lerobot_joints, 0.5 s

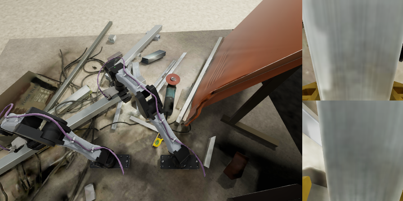R joints 40 145 136 -76 -2 -89, 385 156 71, 5 9 -99, 77 63 10, 90. L joints 76 117 86 -59 -2 -52, 92 552 58, -2 2 -100, 79 61 0, 49. Camera -165 -28 907, 52 0 -85, 1 -100 1
{"right_j1.pos": 40.4, "right_j2.pos": 144.8, "right_j3.pos": 136.3, "right_j4.pos": -75.7, "right_j5.pos": -2.2, "right_j6.pos": -88.8, "right_grip.pos": 97, "left_j1.pos": 75.6, "left_j2.pos": 116.7, "left_j3.pos": 86.4, "left_j4.pos": -58.8, "left_j5.pos": -1.6, "left_j6.pos": -52.0, "left_grip.pos": 53}

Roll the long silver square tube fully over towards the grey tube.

{"right_j1.pos": 39.5, "right_j2.pos": 135.6, "right_j3.pos": 124.2, "right_j4.pos": -68.3, "right_j5.pos": -1.9, "right_j6.pos": -89.5, "right_grip.pos": 97, "left_j1.pos": 76.5, "left_j2.pos": 116.2, "left_j3.pos": 85.7, "left_j4.pos": -59.8, "left_j5.pos": -2.2, "left_j6.pos": -51.6, "left_grip.pos": 14}
